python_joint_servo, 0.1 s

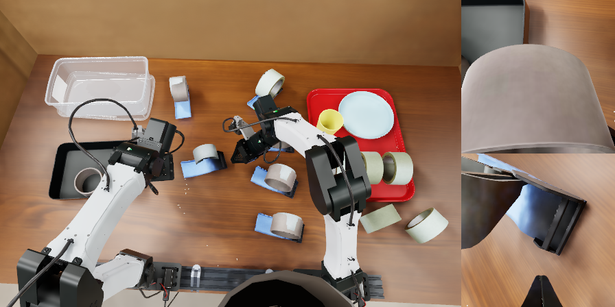R joints 23 126 86 -45 -41 -13, 341 19 56, -20 64 -74, 54 -56 -63, 0. L joints -12 76 56 -57 -23 -20, 265 253 156, 29 33 -90, 20 -94 -28, 80. Camera 0 13 908, 39 2 -92, 5 -100 0
right.servo_j([0.394, 2.195, 1.506, -0.786, -0.717, -0.232])
right.gripper.move(0.000)
left.servo_j([-0.215, 1.324, 0.972, -0.999, -0.406, -0.344])
left.gripper.move(0.080)

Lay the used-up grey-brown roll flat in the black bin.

right.servo_j([0.314, 1.987, 1.579, -0.981, -0.589, -0.235])
left.servo_j([0.102, 1.614, 1.316, -1.201, -0.223, 0.047])
left.gripper.move(0.040)
